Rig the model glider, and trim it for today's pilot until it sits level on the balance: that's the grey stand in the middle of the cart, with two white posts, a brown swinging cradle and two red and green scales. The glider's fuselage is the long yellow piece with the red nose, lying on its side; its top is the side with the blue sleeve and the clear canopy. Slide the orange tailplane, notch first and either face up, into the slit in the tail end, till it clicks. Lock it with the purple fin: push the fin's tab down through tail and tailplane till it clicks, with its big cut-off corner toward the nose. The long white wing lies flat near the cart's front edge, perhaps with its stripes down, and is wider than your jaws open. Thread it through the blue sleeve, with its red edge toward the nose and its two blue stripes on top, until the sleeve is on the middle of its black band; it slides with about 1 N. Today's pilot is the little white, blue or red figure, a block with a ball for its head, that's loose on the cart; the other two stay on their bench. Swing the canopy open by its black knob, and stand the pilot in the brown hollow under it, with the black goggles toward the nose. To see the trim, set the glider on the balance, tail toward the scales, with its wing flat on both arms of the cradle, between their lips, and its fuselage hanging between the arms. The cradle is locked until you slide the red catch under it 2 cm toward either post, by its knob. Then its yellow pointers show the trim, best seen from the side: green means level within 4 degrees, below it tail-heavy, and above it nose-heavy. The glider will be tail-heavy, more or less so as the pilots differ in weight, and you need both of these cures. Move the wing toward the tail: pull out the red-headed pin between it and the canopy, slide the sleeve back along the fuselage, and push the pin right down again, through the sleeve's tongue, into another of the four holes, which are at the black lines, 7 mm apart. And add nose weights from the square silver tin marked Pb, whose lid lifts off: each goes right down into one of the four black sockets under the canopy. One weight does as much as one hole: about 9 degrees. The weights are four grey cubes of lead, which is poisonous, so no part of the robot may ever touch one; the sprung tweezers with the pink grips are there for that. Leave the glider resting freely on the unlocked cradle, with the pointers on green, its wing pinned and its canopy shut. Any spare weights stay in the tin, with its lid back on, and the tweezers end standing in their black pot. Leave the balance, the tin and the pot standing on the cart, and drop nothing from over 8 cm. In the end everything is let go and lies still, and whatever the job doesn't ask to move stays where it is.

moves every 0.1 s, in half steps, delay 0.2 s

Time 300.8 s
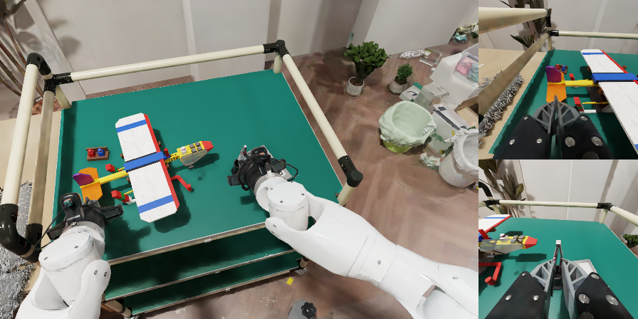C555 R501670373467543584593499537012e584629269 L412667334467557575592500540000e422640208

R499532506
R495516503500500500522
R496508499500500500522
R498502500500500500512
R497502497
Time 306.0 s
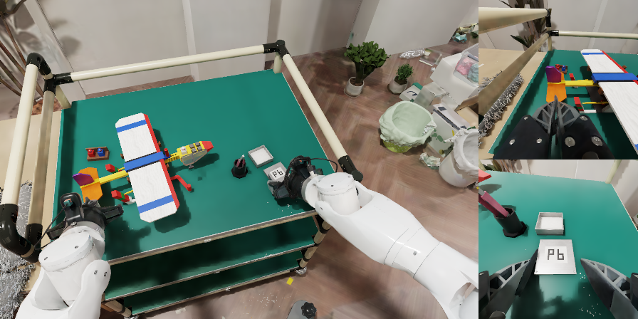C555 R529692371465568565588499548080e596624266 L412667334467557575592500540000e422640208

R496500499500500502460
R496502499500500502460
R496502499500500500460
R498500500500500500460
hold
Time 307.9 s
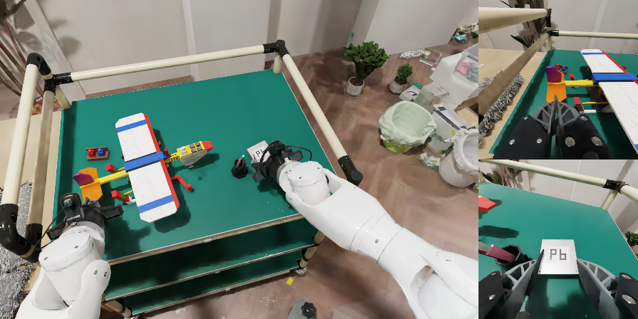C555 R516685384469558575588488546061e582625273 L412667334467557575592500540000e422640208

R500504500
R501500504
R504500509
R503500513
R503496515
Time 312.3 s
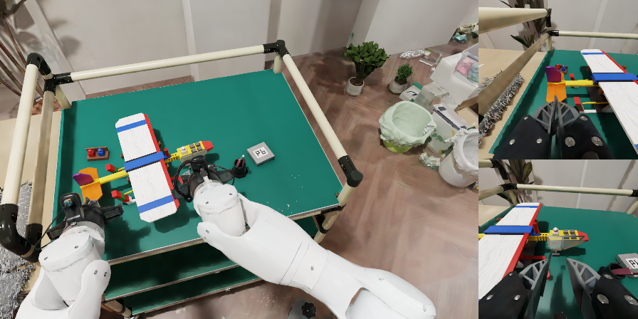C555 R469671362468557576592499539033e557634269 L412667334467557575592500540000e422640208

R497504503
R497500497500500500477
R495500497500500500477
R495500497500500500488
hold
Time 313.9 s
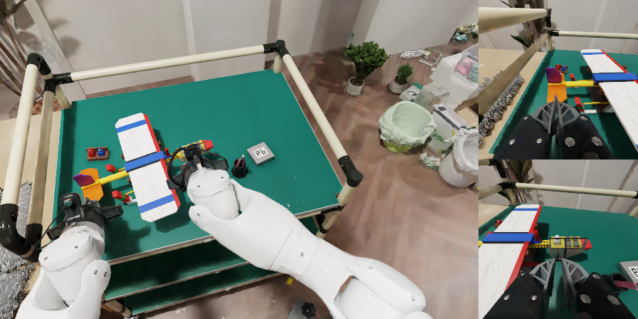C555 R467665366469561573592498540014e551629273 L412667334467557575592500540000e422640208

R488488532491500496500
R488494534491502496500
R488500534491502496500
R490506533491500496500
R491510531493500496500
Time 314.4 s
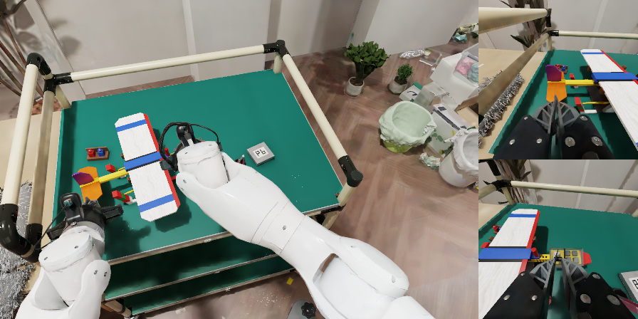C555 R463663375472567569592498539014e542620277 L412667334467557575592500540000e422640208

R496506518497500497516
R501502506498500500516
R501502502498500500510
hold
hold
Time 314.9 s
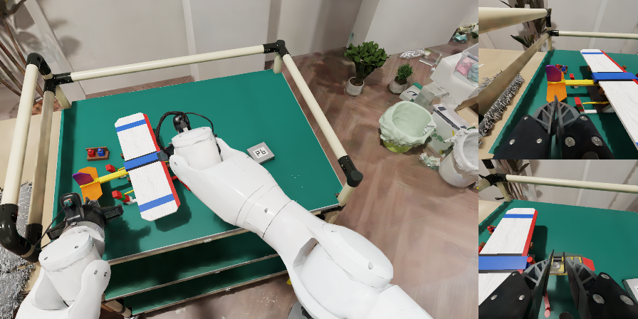C555 R462664378473570566592498539029e535612278 L412667334467557575592500540000e422640208

hold
hold
hold
R513478478502500500500
R525454456503502503500
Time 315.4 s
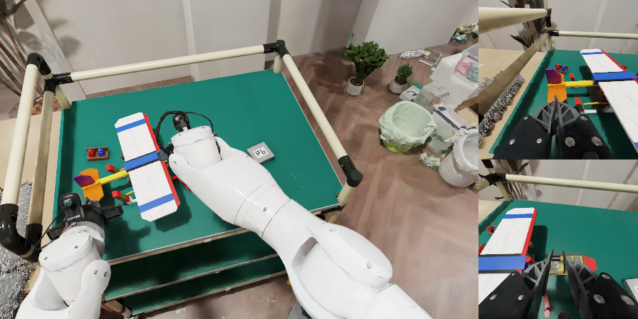C555 R462664378473570566592498539029e538614278 L412667334467557575592500540000e422640208

R541462458510504509500
R553478467516504510500
R544498479511504507500
R537498476501500502500
R539494472496498499500
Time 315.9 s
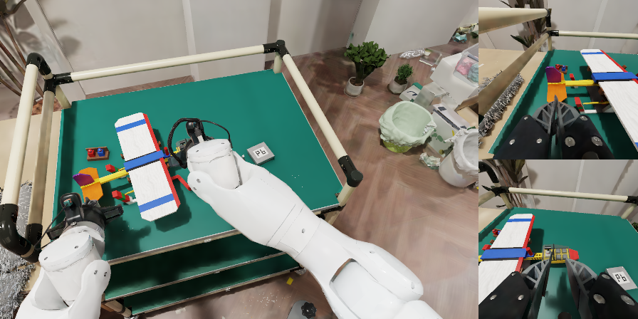C555 R472657370473563573593498536029e552625276 L412667334467557575592500540000e422640208

R546496478496500499500
R524498485
R520500486496498499500e528494504
R522500485495498497500e531488509
R527496492497500495500
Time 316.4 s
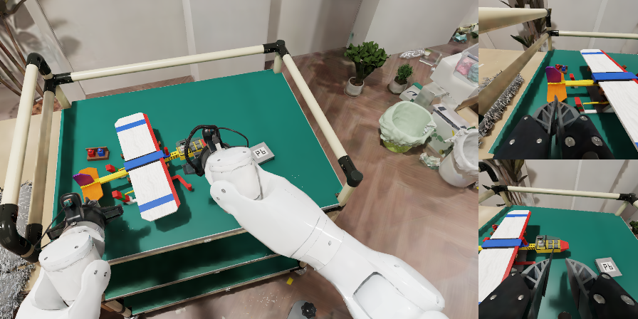C555 R479656364472566569593500538029e560629274 L412667334467557575592500540000e422640208

R515496489497498497500
R514498493
R516500493496500499500e525486508
R516502492e526482512
R517494498500500498500
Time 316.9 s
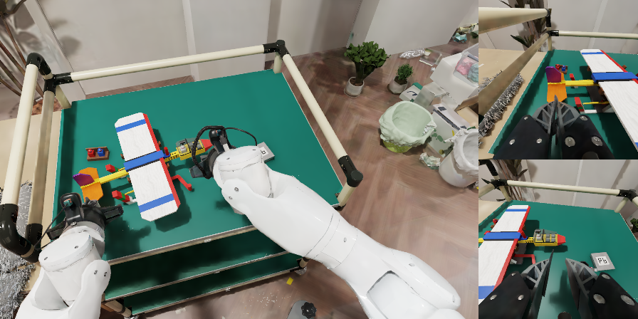C555 R484656361472570566592499539029e565628274 L412667334467557575592500540000e422640208

R510496494
R507498497
Re507490506
R504502501e505490505
R503498503
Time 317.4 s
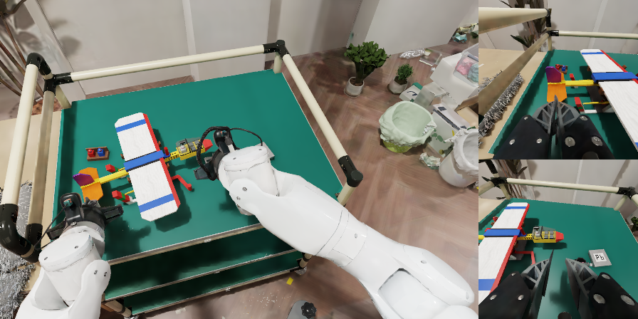C555 R486656360472570566592499539029e569626276 L412667334467557575592500540000e422640208

hold
hold
L505490487500500500515
L510480474500500500515
L516476469500500500525
L516476469500500500517
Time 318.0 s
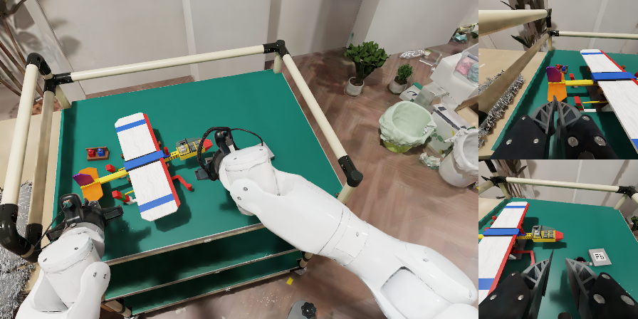C555 R486656361473570566592499539029e570625276 L413665331467557575592500540012e422640207

L510486482500500500509
L501496494
hold
hold
hold
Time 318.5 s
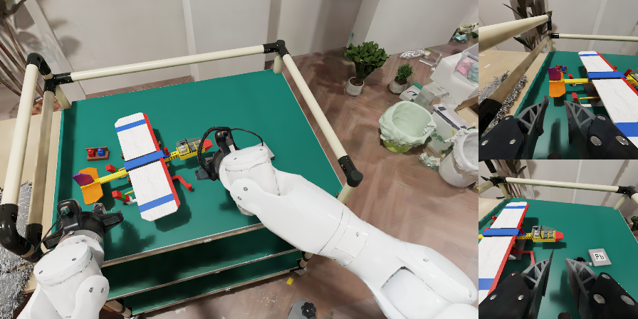C555 R486656361473570567592499539029e570625276 L414662327467557575592501540029e422641204

hold
hold
hold
hold
hold
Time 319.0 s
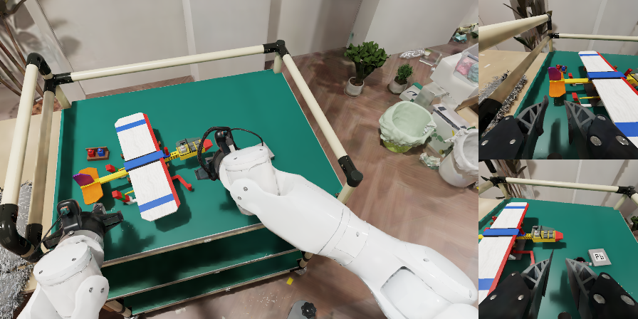C555 R486655361473570567592499539029e570625276 L414662327467557575592501540029e422641203

hold
hold
hold
hold
hold
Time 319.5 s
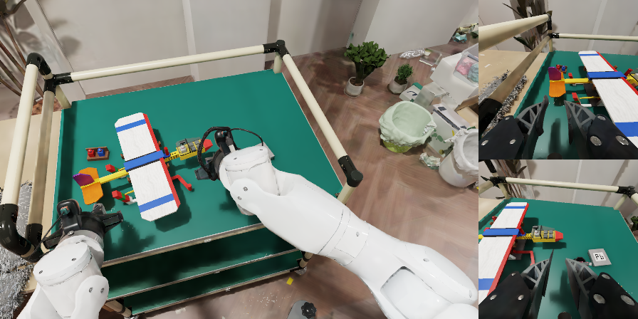C555 R486655361473570567592499539029e570625276 L414662327467557575592501540029e422641203

done
